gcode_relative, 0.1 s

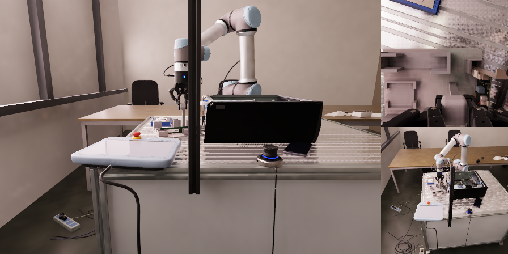R 405 -315 123, 0 0 -100, -29 96 0, 31. Camera 1559 -277 255, -98 0 -20, 0 100 0

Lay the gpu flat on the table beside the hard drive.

G91 G1 X0.1 Y0.4 Z0.4 A0.0 B0.0 C0.0 S0.0
